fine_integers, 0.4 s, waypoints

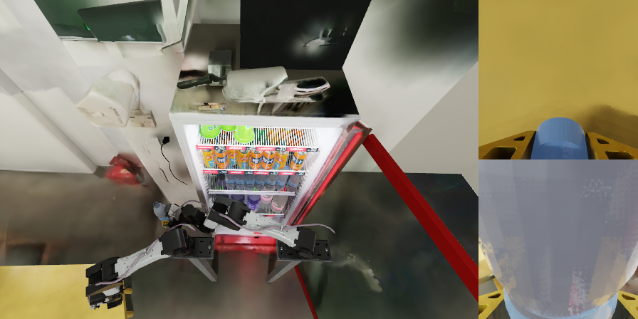R 173 385 335, 16 96 -25, 99 -16 0, 54. L -171 660 53, -16 40 -91, 93 37 0, 28. Camera -196 24 1419, 55 1 -84, 2 -100 0
17264,38531,33467,-15279,-12945,-11840,5392,-17086,65960,5332,-15522,-22801,-3475,2844

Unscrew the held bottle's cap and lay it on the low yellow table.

17223,38531,33475,-15324,-12890,-12005,1315,-17719,67547,3532,-15471,-22737,-3606,0
